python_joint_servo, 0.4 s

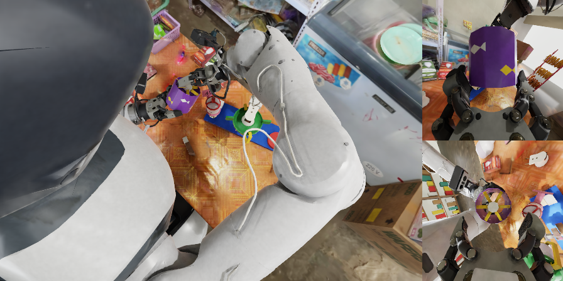R joints 31 -87 -38 -74 65 -25 58, 347 108 306, -42 53 -74, 74 -27 -61, 117. L joints 61 -29 4 -113 25 12 66, 298 126 236, 82 -54 21, -57 -70 42, 97. Camera 128 -177 925, 20 19 -96, 71 -71 1
right.servo_j([0.537, -1.511, -0.671, -1.289, 1.141, -0.439, 1.008])
right.gripper.move(0.117)
left.servo_j([1.068, -0.511, 0.067, -1.966, 0.438, 0.203, 1.150])
left.gripper.move(0.097)

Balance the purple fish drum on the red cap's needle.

right.servo_j([0.505, -1.552, -0.678, -1.295, 1.122, -0.424, 0.959])
left.servo_j([1.067, -0.511, 0.066, -1.966, 0.438, 0.204, 1.150])
left.gripper.move(0.092)
